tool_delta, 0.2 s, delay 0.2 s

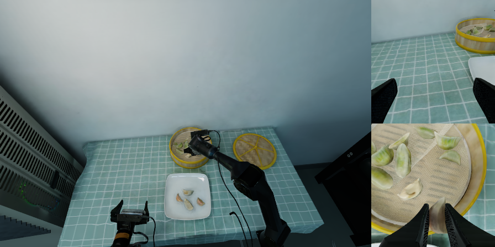R 45 840 523, 6 92 39, 99 -10 8, 20. L -245 801 237, 1 34 94, 100 9 -4, 99. Camera 953, -2 75 66, 100 3 0

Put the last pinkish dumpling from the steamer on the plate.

R449485461496504518493 L500500500
